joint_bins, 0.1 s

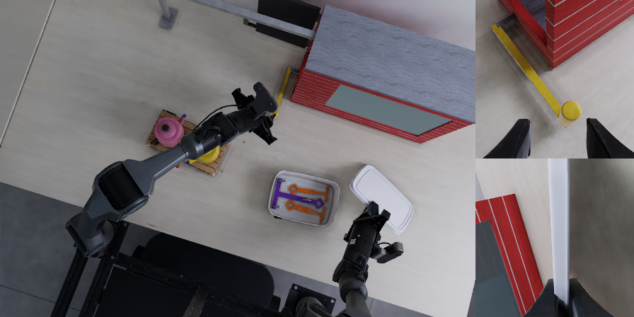R joints -10 90 -12 1 -39 98, 311 -363 82, 82 -16 -55, -51 24 -83, 7. L joints -35 121 -88 -2 22 2, 456 -15 110, 53 -37 -76, -57 -82 0, 38. Camera 180 -35 1232, 12 4 -99, 34 -94 0

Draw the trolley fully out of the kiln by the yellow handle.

128 131 128 128 124 128 0 128 136 121 127 128 129 97
